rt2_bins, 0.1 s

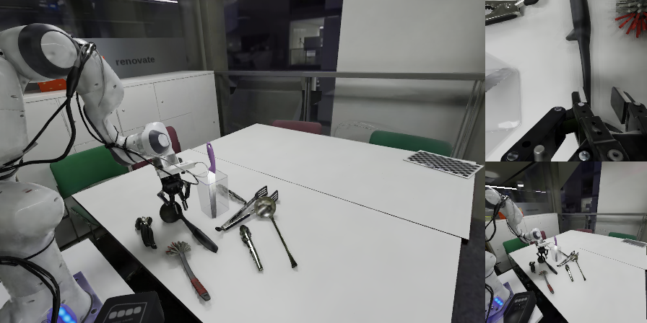R 442 86 77, -9 -40 -91, -98 19 1, 32. Camera 30 -659 637, 66 63 -42, 67 -74 -6

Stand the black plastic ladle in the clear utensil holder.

0 128 126 124 128 128 128 161
